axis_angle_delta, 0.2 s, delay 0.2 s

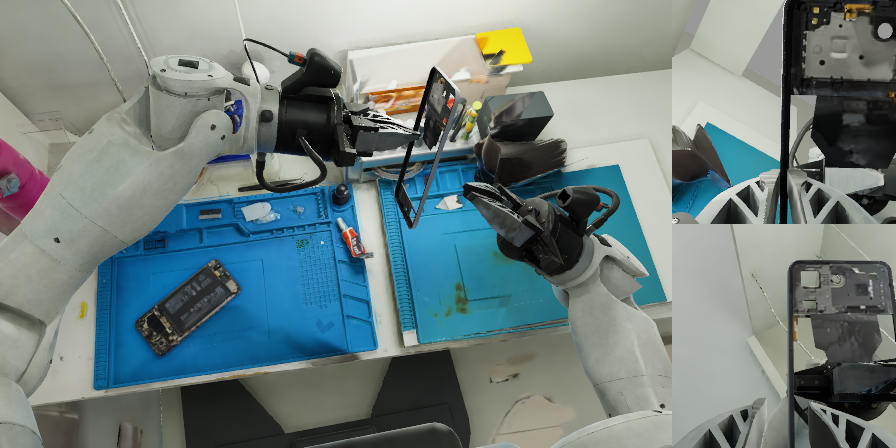R 303 -202 318, 33 74 58, 86 2 -51, 20. L 395 -146 318, -13 -96 -24, -86 -2 51, 4. Camera 99 -12 834, 36 -6 -93, -16 -99 0

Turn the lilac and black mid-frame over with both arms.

right position: 0.7 0.9 0.8; rotation: 0.42 0.88 -0.24 0.6; gripper: 1.8
left position: -0.2 -0.1 0.3; rotation: -0.65 0.63 -0.43 0.3; gripper: 0.0
